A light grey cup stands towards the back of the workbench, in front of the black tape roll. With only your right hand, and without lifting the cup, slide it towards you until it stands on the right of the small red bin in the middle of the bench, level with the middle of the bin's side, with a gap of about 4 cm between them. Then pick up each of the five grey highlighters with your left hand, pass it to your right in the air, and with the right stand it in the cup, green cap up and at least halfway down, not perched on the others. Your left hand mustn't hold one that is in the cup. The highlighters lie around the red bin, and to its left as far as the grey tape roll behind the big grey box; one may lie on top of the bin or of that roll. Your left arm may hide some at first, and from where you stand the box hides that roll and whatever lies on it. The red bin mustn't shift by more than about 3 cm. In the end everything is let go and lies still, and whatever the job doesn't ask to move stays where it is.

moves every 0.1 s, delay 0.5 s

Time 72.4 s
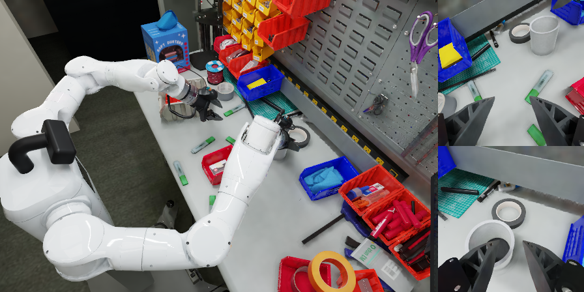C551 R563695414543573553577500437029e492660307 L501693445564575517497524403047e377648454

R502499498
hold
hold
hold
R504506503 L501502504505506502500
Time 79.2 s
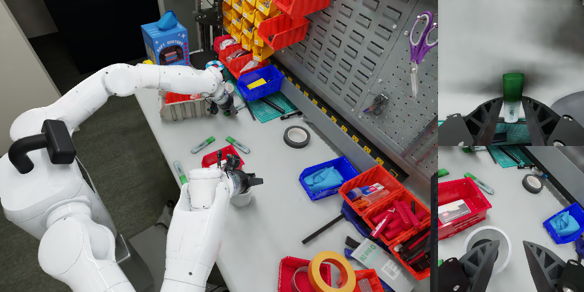C551 R523689370542571556590461482030e473647251 L514725484535587536441491580024e418634429

R495492505497490492500 L500477471493494497490
R494493504496491493500 L501478471493494497490
R495492505496491492500 L501479471492494497490
R494492506496490491500 L501479469492494498490
R494493505496491492500 L501479471493494498490
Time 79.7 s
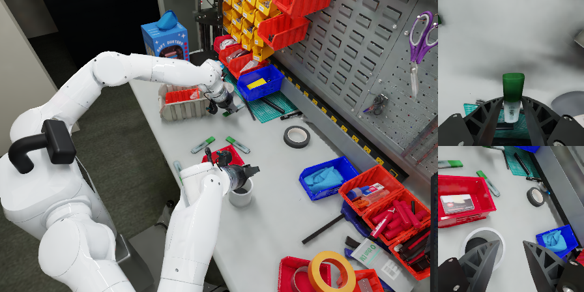C551 R521684372543569559584446502030e473646251 L513713472535589530433501575024e414624428

R494493505496491493500 L502480470493494498490e494492500
R495492505496491492500 L501480468492493498490e494493501
R495493505497492492500 L501481468492494497490
R494493506496491492500 L501481469493494498490
R494493506496490491500e500492501 L500481469492493499490
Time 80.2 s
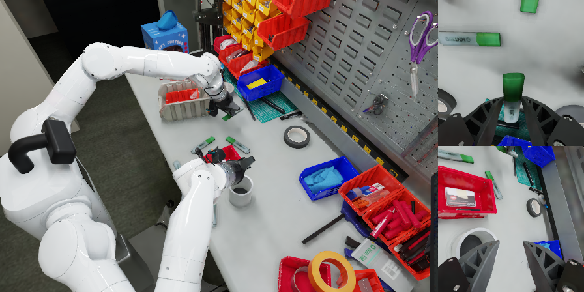C551 R518680374543567561573435519030e473645251 L513703456535591521425513565024e411618427

R495493505496491491500 L501482469493494498490
R495494504496492492500 L501482469493494498490
R494493506496491492500 L500482467492494499490
R495493505496492491500 L501482469493494499490
R494493505496492491500 L500483468493493500490
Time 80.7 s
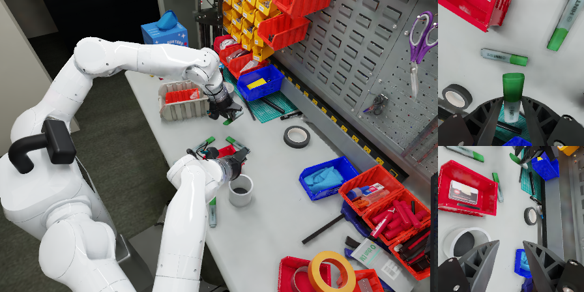C551 R516676376543564563558427535030e473643252 L512695440535593512418524552024e409614426

R493493506495491491500 L500483467492493500490
R494494506496492492500 L501484471493494499490e500499499
R494493507495490490500 L501485474492493499490e500500501
R493492507494489488500 L500487471489492500490
R495494505497493492500 L501492483493494500490
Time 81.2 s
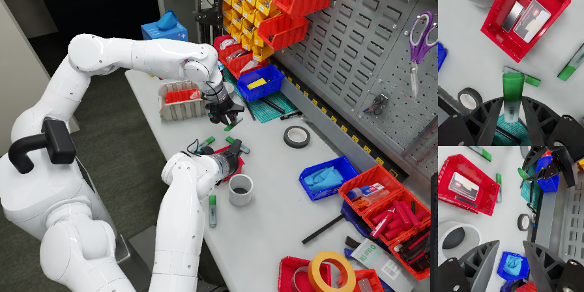C551 R514673378544562565540422548030e473641252 L511688424534594504412530537024e408610423

R494495505496493492500 L501493487493494500490
R493493507495490489500 L500492484491491501490
R494495506497493492500 L501494489494494501490
R495495505496493492500 L501495491493494501490
R494494507494490489500 L500496489490491501490
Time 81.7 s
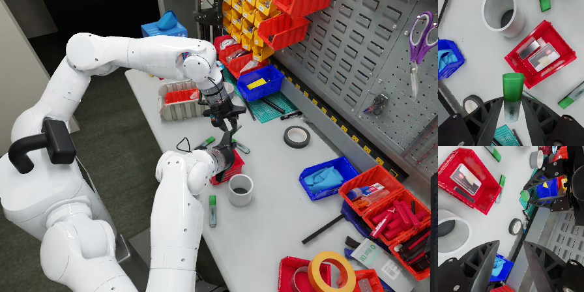C551 R512669381544560567518421558030e474639254 L512681411535594495409535521024e409610422

R495495506496493492500 L501496493493494500490
R496497505496493492500 L501497495493494501490
R496496505495491489500 L501496493490492502490
R496498504497494492500 L501497496493494501490
R496498505496493491500 L501498497493494502490
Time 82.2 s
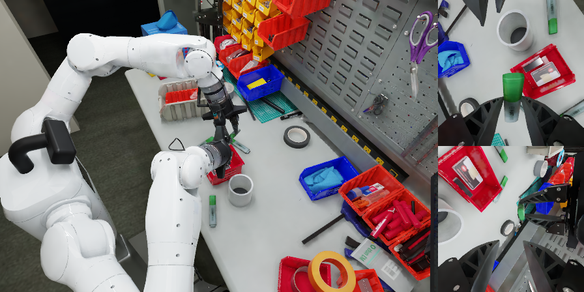C551 R510666384544557569494425566030e474637255 L511679405534593486406535502024e409610422

R496498506494490488500 L500497493490491503490
R497498504496493492500 L501498496494494501490
R498500504496494492500 L500498496494494502490
R498500507494491488500 L500497494490491503490
R497502505496493492500 L501498497493494502490
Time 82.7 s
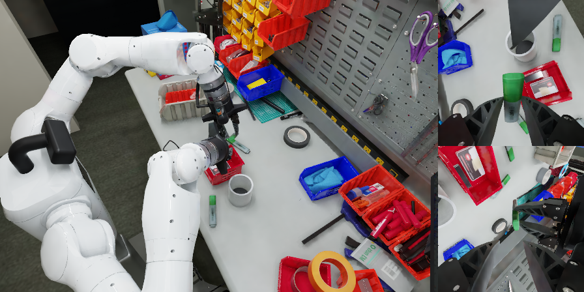C551 R509664386545555570474432569030e475636256 L511677402533592477406531487024e409612424

R498502502e502504501
hold
R498501500
hold
hold
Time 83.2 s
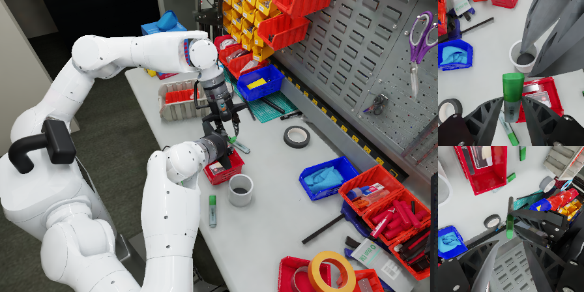C551 R508664388546552572454444569030e475635257 L511676400533589470407524471024e410614425

hold
hold
hold
hold
R505506507
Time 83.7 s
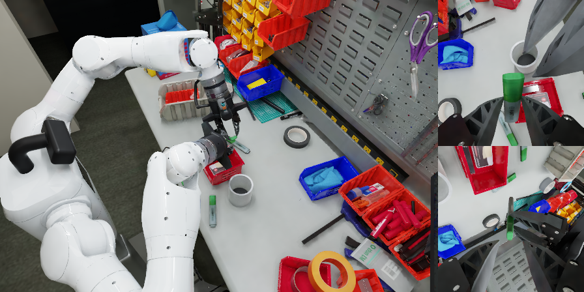C551 R508664388545552572454444569030e476635257 L511676400533589469407524471024e410614426

R510512513501499498500
R512515514
R510516513500499500500
R506508508500500500469
R503504502499501500469
R501501501500500500483
R501500500500500500490
R501500500500500500490 L500499500500500500524
R501500500500500500490 L500499500500500500524
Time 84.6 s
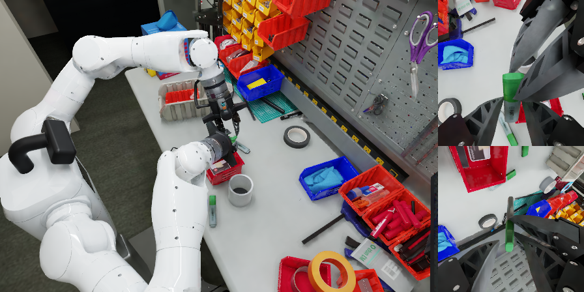C551 R512669394545550574451445568016e478635261 L511676400533589469407524471024e410614426

R499497493 L495487503500500500519
R496495486 L490474505
R496492486 L484468505
R498491489 L479470501501501499500
R500492489 L475473499e478480500
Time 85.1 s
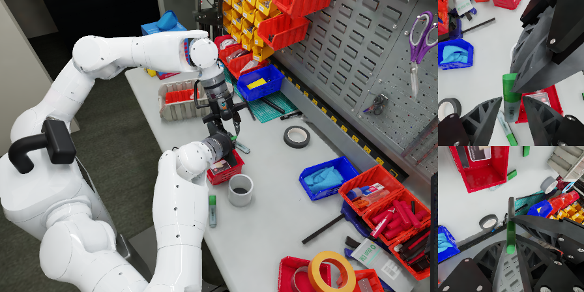C551 R512669395545551573451445568011e478635260 L511676400533589469407524471044e409613426

R501492489497500500490 L472486493502502501500e476481501
R502492489495500500490 L469499492504502502500
R504489490495501499490 L467506487504502502500
R503493494 L480503493
R503492495498500500490 L484510492502502501500
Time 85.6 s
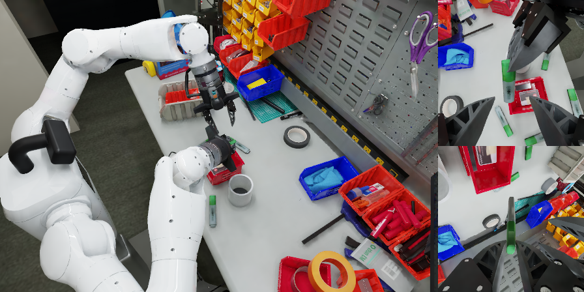C551 R511667388545551573452445568011e475637256 L502663399532589468407523472046e402608427

R504494491496500501490 L482519488502502502500
R506491490495500500490 L476524485503503503500
R504493494497500499490 L485515492502502501500
R506492494497501499490 L489518493502502501500
R507494490495501500490 L489526491503502502500
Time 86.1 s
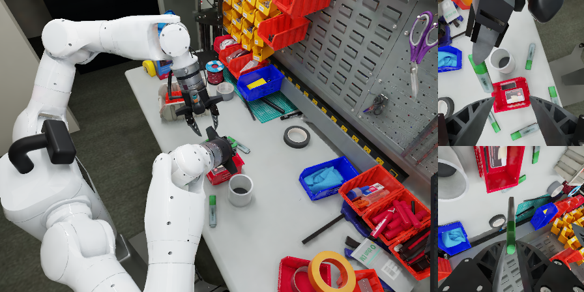C551 R511666383544558568452451573011e474636255 L490665394529592472405522476046e393603428

R507492491495500500490 L486529490503503503500
R509492489494500501490 L489530492503503503500
R511492487493501501490 L492530493504504504500
R509492492496501500490 L494520496503503503500
R509494492496500500490 L497516497502502503500
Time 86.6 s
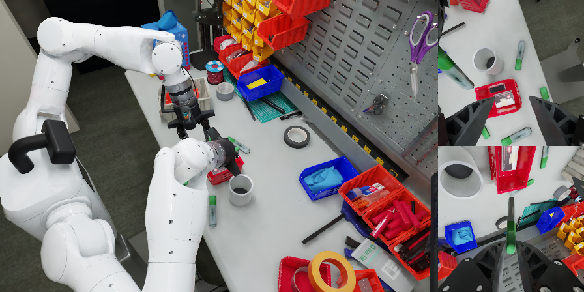C551 R514664378545564562453457577011e474634256 L482676388524593474404520481046e390603429

R510496489493500500490 L498518498503503503500
R509496492496501500490 L499514499502503502500
R508498494495501501490 L499511500502503502500
R508501492493500501490 L500512501503503503500
R507499496496500500490 L499509500503502503500
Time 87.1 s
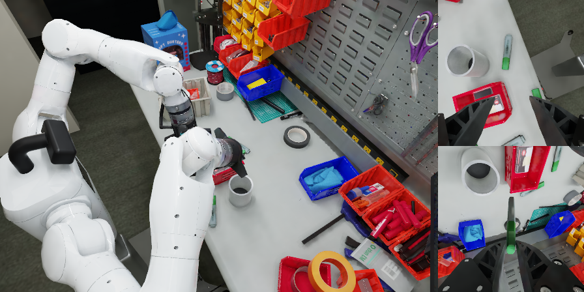C551 R517662372543572555453465581011e475631258 L479687384518596477402516487046e394604429

R505501496495501501490 L500507501503502503500
R504503495492500501490 L500508501503503503500e511505496
R504500498495500500490 L501507501502502502500e508505499
R504501498495501501490 L500506499
R503504497493501501490 L501506500
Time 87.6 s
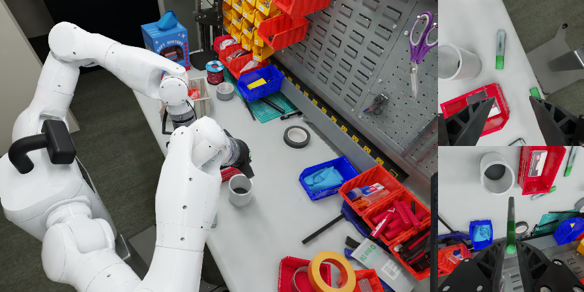C551 R521662369543577547454473585011e476628261 L478693383512597481401511493046e398605426

R503502499495500500490 L500505500
R502504499495500501490e497485508 L500506500
R502506499493500502490e496480513 L500507500
R503502498495501500490 L500506501
R503499499 L500503502
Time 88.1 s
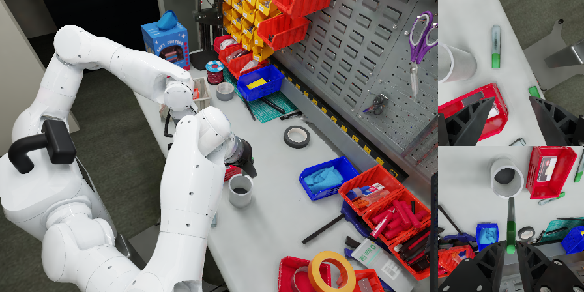C551 R523664367541583537455483588011e477623266 L478696383509598483400509496046e401606425

L500502502
L500501502
L500501502
L500501502
L500501502
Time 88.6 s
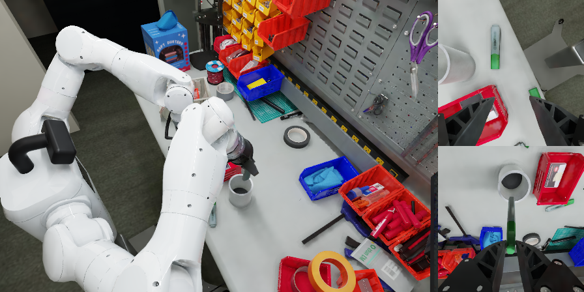C551 R523666366540586531455489588011e476618270 L478698383509598483400509496046e402606425

L500501502
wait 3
R500515500
R501530500501499500490
R498532499
R497532499
R499535500
R498531498
R497531499
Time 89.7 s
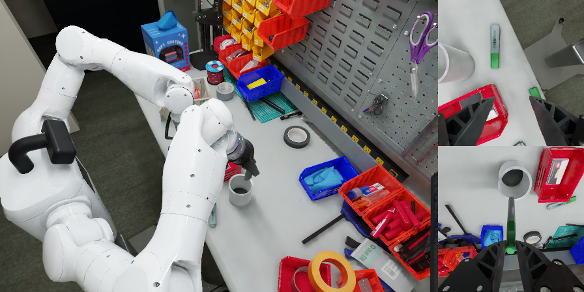C551 R524670367542585532455489588011e477620269 L478698383509598483400509496046e402606425

R498535500
R496529498
R496523498
R499522500
R497519499499499502514
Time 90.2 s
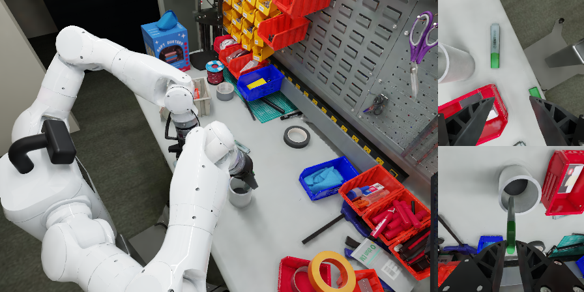C551 R525684367542585532454489588011e478626267 L478698383509598483400509496046e402606425

R497509499499499502509
R499502500500500501505
R499502500
R499488496
R499473492
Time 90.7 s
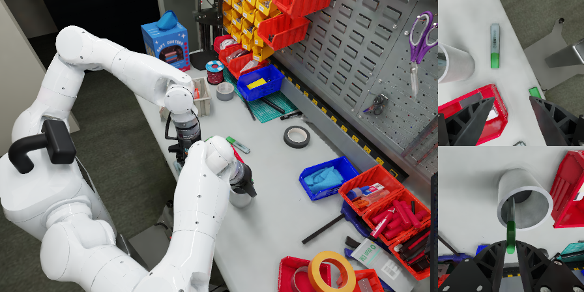C551 R524696366540586532454489588013e480629266 L478698383509598483400509496046e402606425

R502474495
R503477489500500498500
R501477479
R502472477499500499500
R502481485
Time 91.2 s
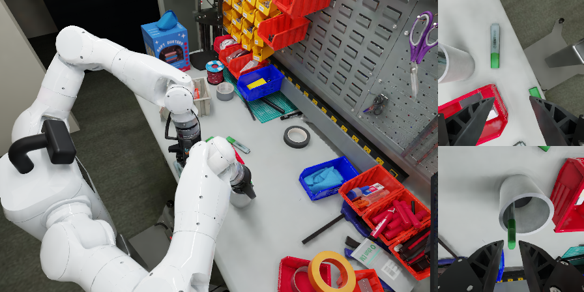C551 R524692364539587531454489588019e479629265 L478698383509598483400509496046e402606425

R503483482499501498513 L504503491
R502484473498501499513 L508506482
R502481470498501499507 L509506476
R502487480 L507504483
R503488479499500499500 L508505482
